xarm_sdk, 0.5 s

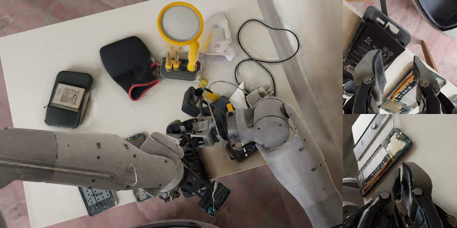R 383 4 34, -1 94 -34, 78 -20 -59, 0. L 264 -19 42, -9 -23 -97, -80 60 -6, 37. Camera 171 10 1084, 25 -1 -97, -6 -100 0
right.set_servo_cartesian([382.8, 3.8, 34.3, -120.1, -47.0, 23.7])
right.set_gripper_position(0)
left.set_servo_cartesian([264.1, -19.3, 42.0, -176.3, -13.8, -127.6])
left.set_gripper_position(248)

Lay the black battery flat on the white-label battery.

right.set_servo_cartesian([377.9, -0.3, 19.8, -121.8, -45.4, 25.2])
left.set_servo_cartesian([281.3, -38.7, 40.2, -179.3, -12.6, -161.8])
left.set_gripper_position(497)
